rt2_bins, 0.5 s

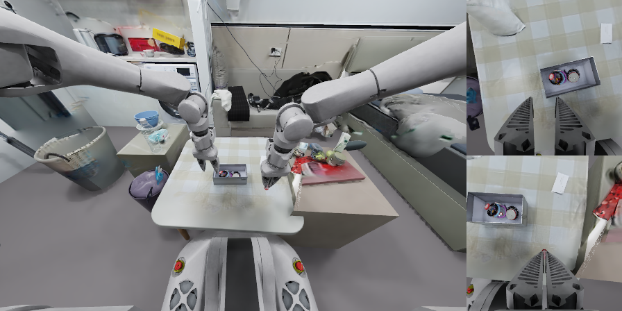R 403 -130 116, 12 0 -99, 5 -100 1, 5. L 492 138 118, 13 -2 -99, -22 -98 -1, 59. Base. Camera 45 24 603, 75 0 -66, 0 -100 0

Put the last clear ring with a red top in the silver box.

0 129 128 130 128 127 129 253 113 169 132 127 129 119 128 128 128 128
